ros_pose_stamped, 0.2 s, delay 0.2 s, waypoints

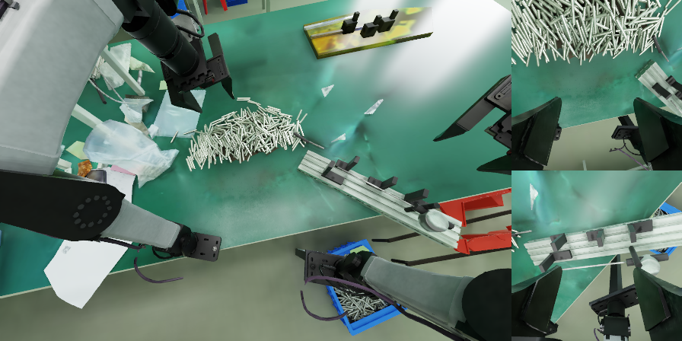R 273 -373 252, 37 -14 -92, -59 -80 -12, 87. L 342 159 267, 37 -13 -92, 32 -91 26, 87. Camera 52 -12 565, 37 12 -92, 15 -99 -7
right_pose: {position: {x: 0.2729, y: -0.3733, z: 0.2521}, orientation: {x: 0.927, y: -0.317, z: 0.200, w: 0.006}}
right_gripper: {position: 0.0870}
left_pose: {position: {x: 0.3421, y: 0.1588, z: 0.2671}, orientation: {x: 0.963, y: 0.182, z: 0.174, w: 0.100}}
left_gripper: {position: 0.0870}

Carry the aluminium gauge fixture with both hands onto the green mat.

right_pose: {position: {x: 0.2670, y: -0.4073, z: 0.2242}, orientation: {x: 0.899, y: -0.394, z: 0.189, w: 0.011}}
left_pose: {position: {x: 0.3584, y: 0.1093, z: 0.2405}, orientation: {x: 0.951, y: 0.243, z: 0.150, w: 0.118}}
